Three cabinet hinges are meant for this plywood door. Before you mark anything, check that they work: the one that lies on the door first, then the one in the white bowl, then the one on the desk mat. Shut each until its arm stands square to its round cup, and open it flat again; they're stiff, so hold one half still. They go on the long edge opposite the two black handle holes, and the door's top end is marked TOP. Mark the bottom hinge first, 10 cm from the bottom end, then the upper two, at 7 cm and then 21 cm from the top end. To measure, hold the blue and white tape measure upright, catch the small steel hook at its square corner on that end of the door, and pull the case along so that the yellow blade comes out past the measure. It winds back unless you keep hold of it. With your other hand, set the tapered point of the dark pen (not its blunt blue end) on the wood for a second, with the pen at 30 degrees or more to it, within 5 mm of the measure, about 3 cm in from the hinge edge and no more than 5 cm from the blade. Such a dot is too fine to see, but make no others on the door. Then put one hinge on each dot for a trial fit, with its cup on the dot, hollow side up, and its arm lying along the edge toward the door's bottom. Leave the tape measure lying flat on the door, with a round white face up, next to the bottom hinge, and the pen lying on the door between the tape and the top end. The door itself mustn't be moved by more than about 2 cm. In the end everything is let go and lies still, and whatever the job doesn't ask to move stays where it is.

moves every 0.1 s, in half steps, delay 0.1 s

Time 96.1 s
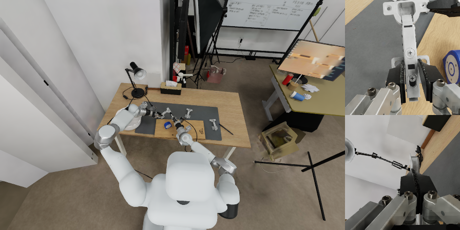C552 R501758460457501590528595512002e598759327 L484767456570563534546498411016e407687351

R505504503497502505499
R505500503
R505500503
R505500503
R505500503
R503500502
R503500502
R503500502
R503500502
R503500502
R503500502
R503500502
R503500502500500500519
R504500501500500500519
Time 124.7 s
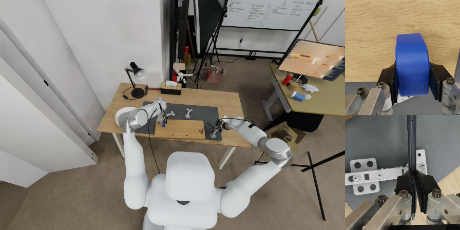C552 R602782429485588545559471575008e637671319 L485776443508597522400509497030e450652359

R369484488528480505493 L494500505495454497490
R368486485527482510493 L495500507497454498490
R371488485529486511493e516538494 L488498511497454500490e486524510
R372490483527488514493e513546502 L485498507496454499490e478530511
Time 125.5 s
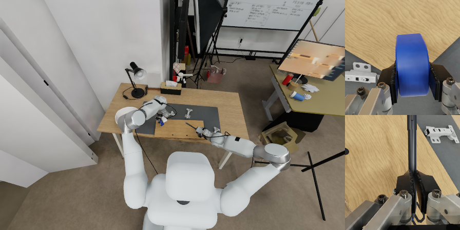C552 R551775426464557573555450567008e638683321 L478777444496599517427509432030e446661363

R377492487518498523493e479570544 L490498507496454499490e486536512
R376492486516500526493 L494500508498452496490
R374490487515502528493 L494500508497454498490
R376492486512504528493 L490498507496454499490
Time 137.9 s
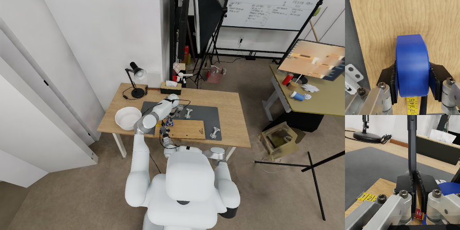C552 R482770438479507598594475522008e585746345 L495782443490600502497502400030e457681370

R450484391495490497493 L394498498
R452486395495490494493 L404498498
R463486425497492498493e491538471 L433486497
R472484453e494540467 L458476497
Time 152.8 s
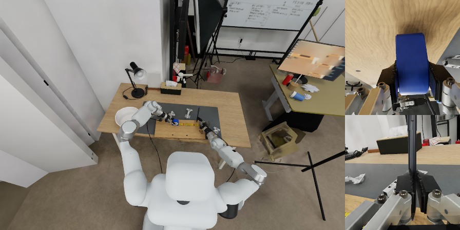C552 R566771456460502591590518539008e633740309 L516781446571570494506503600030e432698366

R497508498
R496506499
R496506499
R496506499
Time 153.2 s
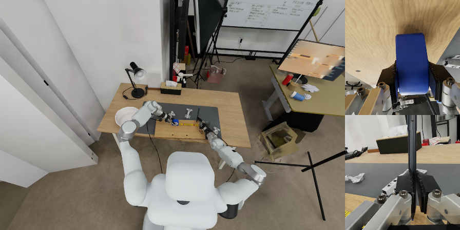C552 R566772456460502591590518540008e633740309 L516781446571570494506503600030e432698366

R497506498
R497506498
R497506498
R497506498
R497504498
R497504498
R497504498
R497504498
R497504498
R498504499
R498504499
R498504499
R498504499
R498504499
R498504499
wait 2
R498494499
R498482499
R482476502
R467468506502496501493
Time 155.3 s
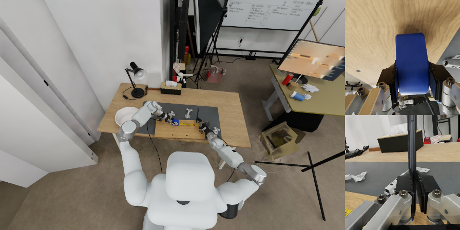C552 R564772456459504591590519539008e633740310 L516781446571570494506503600030e432698366

R430470509503488502493
R412472514503484502493
R398480513502482504493
R399480515502482504493e456526538
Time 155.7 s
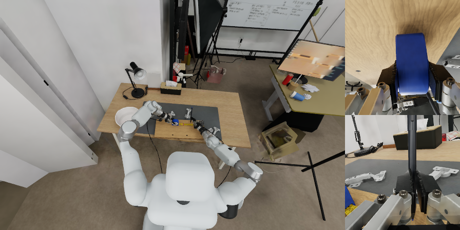C552 R545770456449504586584521550008e628742315 L516781446571570494506503600030e432698366

R409482514502484501493e455526532
R427480517503488502493
R470480515503496502493
R501480513
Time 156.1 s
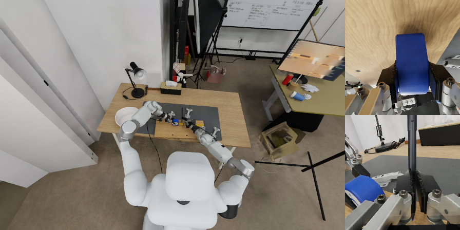C552 R528771457440504580578522558008e621746321 L516781446571570494506503600030e432698366

R512482511
R510480510
R510480510
R510484507
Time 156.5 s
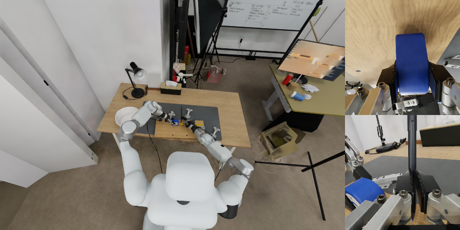C552 R529770457440504580579521558008e621746321 L516781446571570494506503600030e432698366

R505490503
R503494502
R500496503
hold
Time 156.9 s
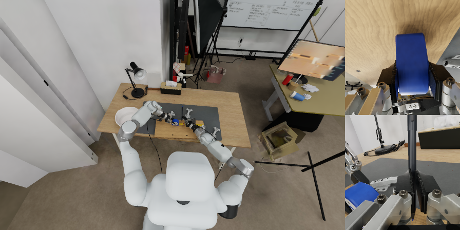C552 R529768458441503581579521557008e621746321 L516781446571570494506503600030e432698366

hold
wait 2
R498506499
R498512499
R501520498
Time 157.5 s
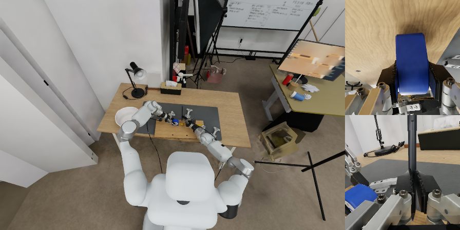C552 R529769458441503581579521557008e621746322 L516781446571570494506503600030e432698366

R501524498
R500522497
R498518496
R498514496
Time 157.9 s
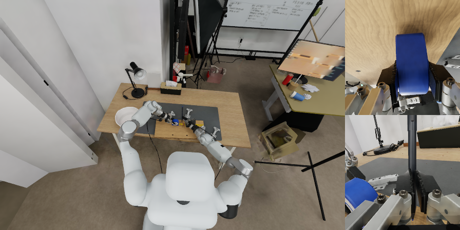C552 R530771458441503581579521557008e620747322 L516781446571570494506503600030e432698366

R497510498
R497508498
R498508496
R498508496
R498508496
R498508496
R498508496
R498508496
R498506499
R498506499
R500506497
R498506499
R498506499
R498506499
R498506499
R498506499
R498506499
R498506499
R498506499
R498506499
R500494497
R500482497
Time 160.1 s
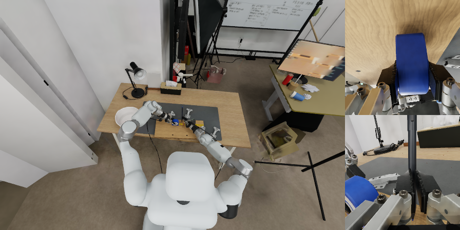C552 R529772458441503581579521557008e621746321 L516781446571570494506503600030e432698366

R506478485498494489493
R513472475498492482493
R524476458495488469493
R523478440492482463493
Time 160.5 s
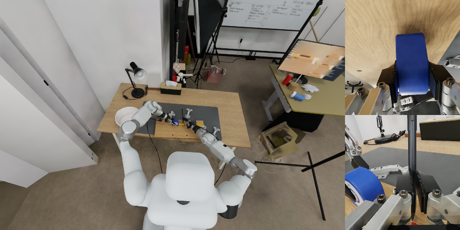C552 R532772452438516577579512561008e627740319 L516781445571570493506503600030e432698366

R522484430493478458493 L498500503
R513488426491476457492 L498500503
R511490425490478459492e537448479 L502500504
R513488423490478459491e530454482 L504498505
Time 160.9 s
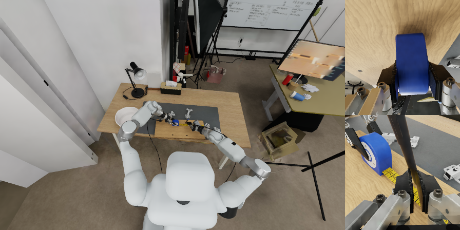C552 R539774437438544565570493571006e637727314 L516781446571570494506502600030e433698367

R517482431492478460495 L532498496
R522472442494480459500 L562498492
R523480440494480459500 L598498486
R500500500500500500500 L500500500500500500490
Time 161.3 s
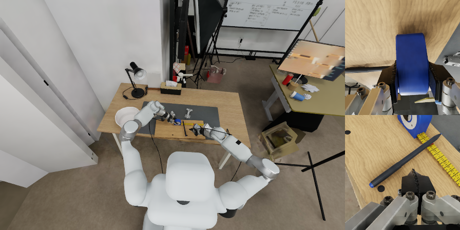C552 R544776421448569550554481582000e641719312 L526781447571571496504502600030e436698368

R500500500500500500500 L500500500
R510508485495496489500 L498504503
R498470503504496498500 L529500486
R496478509 L509500487
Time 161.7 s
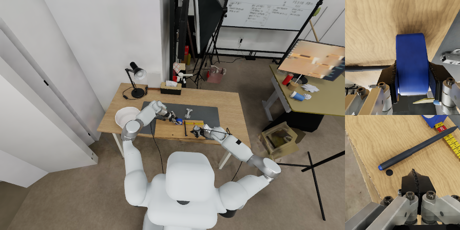C552 R545779420448570549554482582000e642717312 L525781448570571497503501600030e438699368

R496482509 L505500489
R496480509 L505498489
R496480509 L506498492
R497484508 L503500495
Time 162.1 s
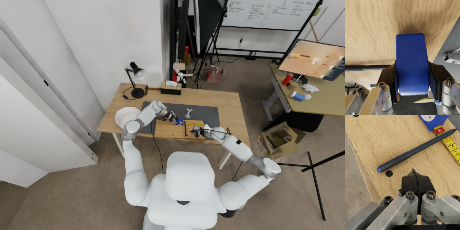C552 R545778421448570549554481582000e642717313 L525781447571571496504502600030e438699368

R498490503
R497494500
hold
hold
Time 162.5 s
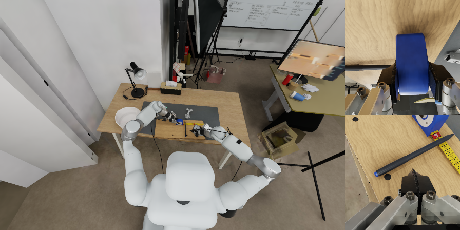C552 R544776421448569550553481582000e642717312 L525781447571571496504502600030e438699368

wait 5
R496498502500514503528
R492494504500528507528
R485496494499530509522
R485496494500528507506e497508500
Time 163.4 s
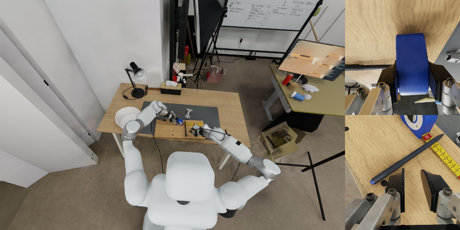C552 R544775423454567559568483572027e642719312 L526781447571570496504502600030e438699368

R482494495500528507500e496500509
R485496497498528506500
R482496495498526506500
R483496496500528507500
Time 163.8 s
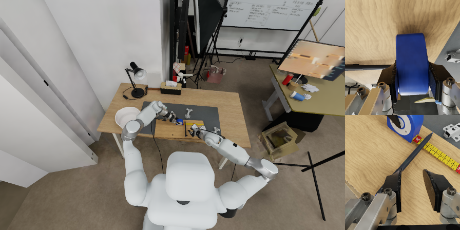C552 R542773423465565568583487555028e640722314 L526781447571570496504502600030e438699368

R482494497499530509500e484506526
R481494496499530509500e481496533
R486492500501530506500
R482494497499530509500
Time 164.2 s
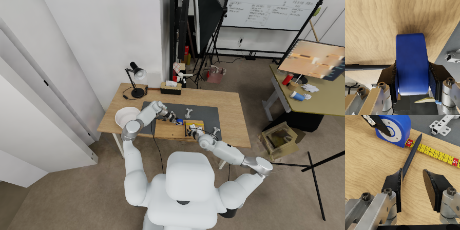C552 R541771424479563575594493533028e635726320 L526781447571570496504502600030e438699368

R481494496498534510500
R483490500500538510500e450524550
R478492499500534510500e448520549
R483494500500530507500
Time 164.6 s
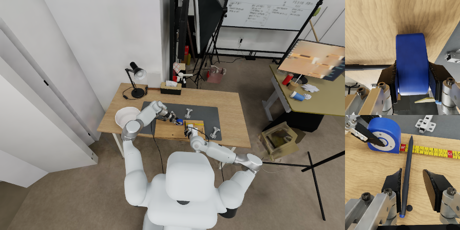C552 R538769424495562578600500506028e626731327 L526781447571570495504502600030e438699368

R490500500499516504500
R493504500
R504504501
R503504500
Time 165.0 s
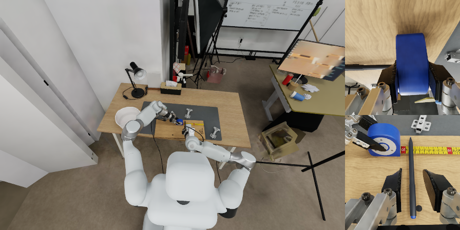C552 R536768424499562578600502499028e622733331 L526781447571570495504502600030e438699368

hold
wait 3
R503530510496500499500
R505558518494502498500
R505572523495502497500
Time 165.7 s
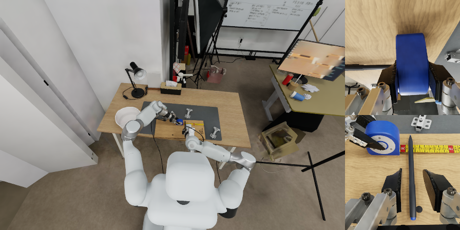C552 R537774426500564577600502499028e621734331 L526781447571570495504502600030e438699368

R502572526
R502552521
R501536513
R500518507500500500472
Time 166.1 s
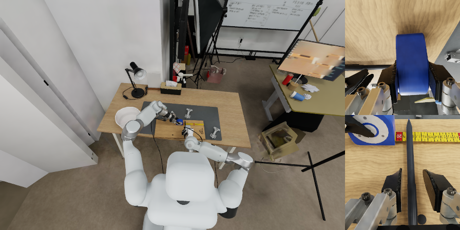C552 R537784431500564577600501499028e619737331 L526781447571570495504502600030e438699368

R500512503498500499472
R498506499498500499484
R498504499500500500493
R498502499500500500493
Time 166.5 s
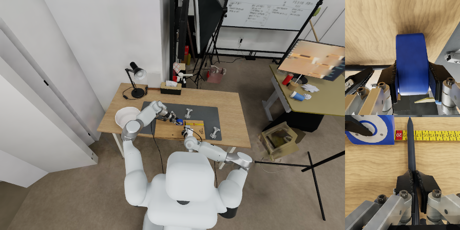C552 R537785431500564576600501498008e619737331 L526782447571570496504502600030e438699368

R500504497498498499493
R500504497
hold
hold
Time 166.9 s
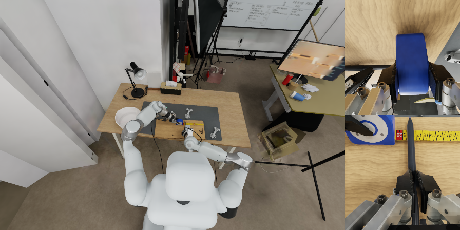C552 R537785431500565576600501499008e620736331 L526782447571570496504502600030e438699368

hold
R508486496500498500493
R516470494500494500493
R528466488500480500493
R533464484500468500493
R541476480500466500493
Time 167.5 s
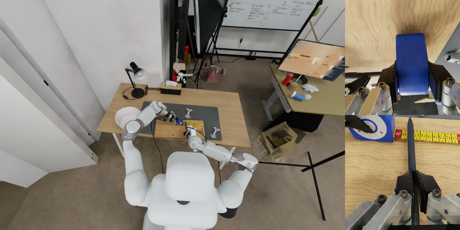C552 R542782427490567574599501513008e628731325 L526782447571570496504502600030e438699368

R533480481503464500493
R530488482501464498493
R526490484498464499493
R526488491500466497493e534444470
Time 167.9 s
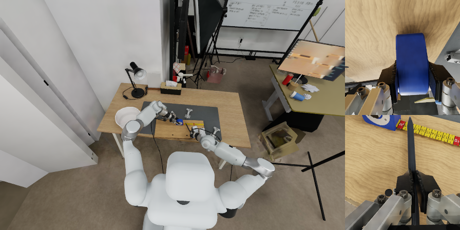C552 R546780422468567567591502541008e640721314 L526782447571570496504502600030e438699368

R524490497500468497493e524446480
R516490502500466497493
R514492505501466498493
R510492510501466498493
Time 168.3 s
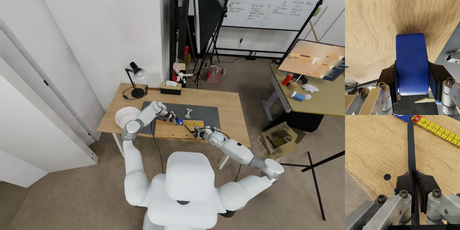C552 R548779420452568556577501564008e644713311 L526781447571570496504502600030e438699368

R506494512500466497493
R496490519500464497493e487470540
R491490523501462498493e479470551
R490494527501462498493
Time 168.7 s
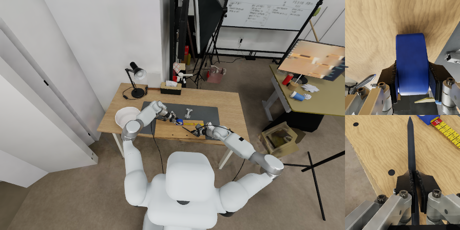C552 R545779421439569539555502583008e641709317 L526781447571570496504502600030e438699368

R490502527500462497493
R493520524500474497493
R501534520501488498493
R504536508
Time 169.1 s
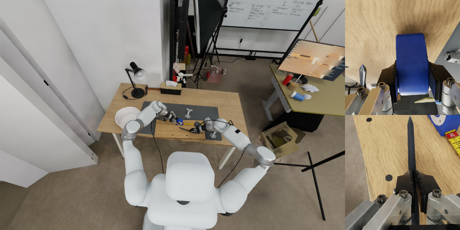C552 R543782424433570526537502593008e636707326 L526781447571570496504502600030e438699368

R502528504
R499514504500500500515
R498506503501500498515
R499500502503500500512
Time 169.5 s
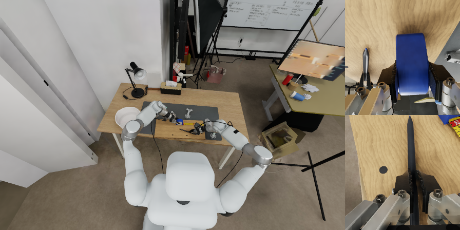C552 R544787425433570525537502593019e634709327 L526781447571570496504502600030e438699368

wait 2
R498496503
R498496503
R499496502
R499496502
hold
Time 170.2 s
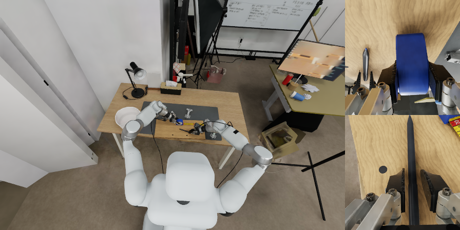C552 R544787424433570526537501593022e635708327 L526781447571570496504502600030e438699368

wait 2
R508478499 L528500498
R516458494 L556498493
R529450494502492494500 L581498489
R536456491504482488500 L590498487
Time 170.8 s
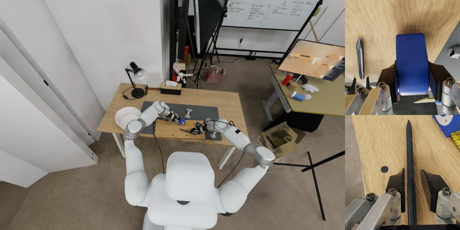C552 R547780423434571524534500594022e636705326 L535781446571571496504502600030e443699369

R549472496506474477512 L594500485498502499490
R558488497508468471512 L591502489
R556494498508464471508 L585504494498494499490
R558496497509462470500 L586502492498488499490
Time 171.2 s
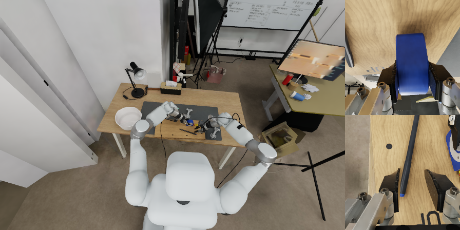C552 R557777421443581513510491599033e634699329 L554781444571570496503502600030e452700371

R560496498509464470500e485478518 L588502486498480499490
R560494498509464470500e487478515 L594502478498476499490e507520500
R556492498510462473500 L586500472498482499490e513524499
R557492496509462470500 L580496473498486496490
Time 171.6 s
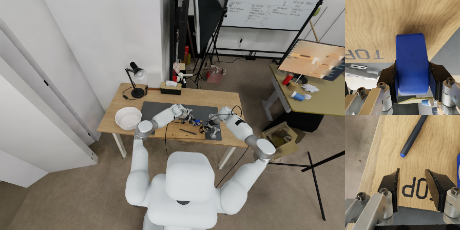C552 R570776420460592506478484596033e631693332 L570781444571570509486502599030e457702371

R559496495509464470500 L550482481498492499490
R555494495509462470500 L526472484
R556496493509462470500 L479466492492494494490
R555496492509462470500 L445470488487490491490
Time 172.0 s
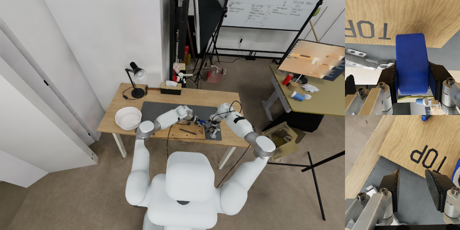C552 R583776419481598505449486585033e630687333 L575776441572569510481506598030e454702371

R556496490507462469500e496456495 L402488487481484489490
R556496490507462469500e497454493 L390492479477482484490
R555494492509464470500 L382500476476482485490
R550496491507466473500 L383502471475482487490
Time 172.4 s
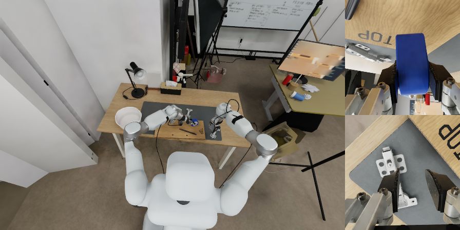C552 R595775418502600509426495567033e630681332 L552774439576564510469522592030e434703366

R536498491504476481500 L388498472474482484490
R519500494502486490500 L384500474474482484490
R508500496501492496500e496474495 L382502476474482484490e412498448
R502500497e493472500 L384498477476482485490e420492446
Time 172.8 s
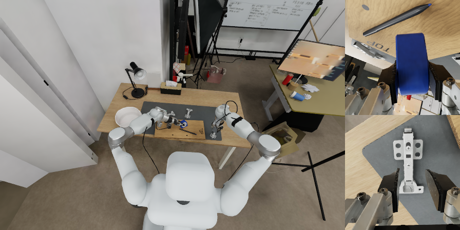C552 R600775417509599512418500557033e631679330 L527773436582557510460543581030e414705356

R504498498 L380502476476482488490
L381500477476482485490
L391508477476482485490
L399514480476484488490
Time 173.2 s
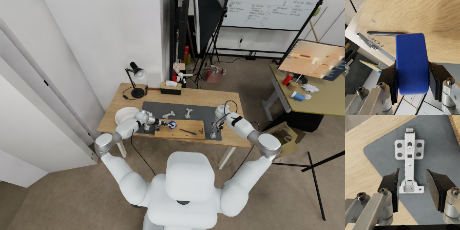C552 R600774417510599512417501556033e630676330 L502772432586550513455560566030e400704346

Re492480501 L433530484486490492490
Re492478501 L457546494492492497490
R504498501 L483544493494498498490e504500505
L492534497e507496510
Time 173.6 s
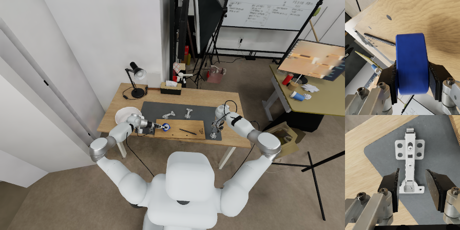C552 R600774417510599512417501556033e629674331 L493779430587548514454566559030e396706341

L497520500500500500516
L499510502500500500516
L498506499500500500514
Re494486501 L498506499499500502505
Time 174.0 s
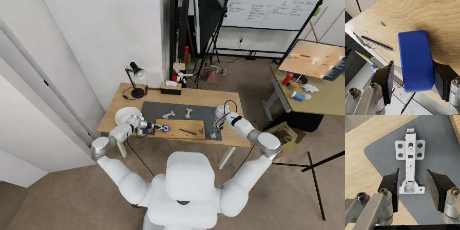C552 R600774417510599512417501556033e629673331 L493781430587547514455566560044e397705342

Re494488501 L498508496
L498506496
L500506497
L500504497
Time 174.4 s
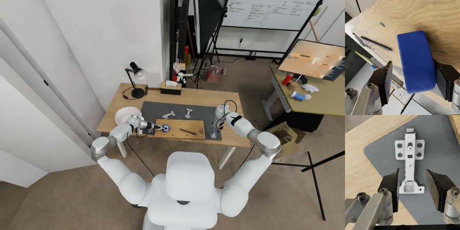C552 R600774417510599512417501556033e628672331 L493781430587548514454566560045e397705342

L500504497
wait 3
L495502507
L491502513
L484502523
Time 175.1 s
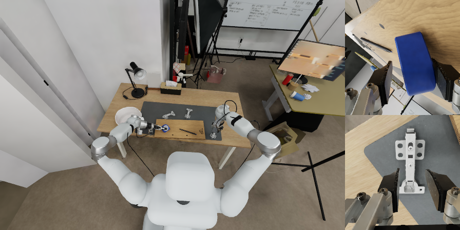C552 R600774417510599512417501556033e628672331 L492782431587548513454566560045e398706343

L479502527
L478502528
L478502528
L479500527
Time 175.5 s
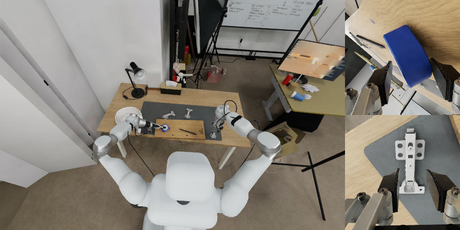C552 R600774417510599512417501556033e628672331 L489782435587548513455566560045e400705345

L479496527e515486518
L479474527e511476515
L479452529
L486444537507500505500
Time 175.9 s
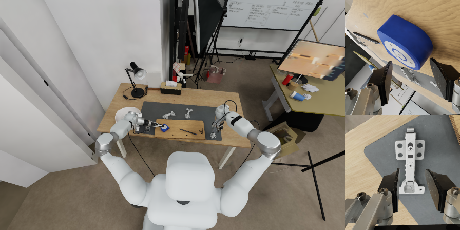C552 R600774417510599512417501556033e628672331 L485778439587548513454566559045e403703348

L492454539511504512500
L501472547520510524489
L507486556526514533489
L512494560526516536493e556450542
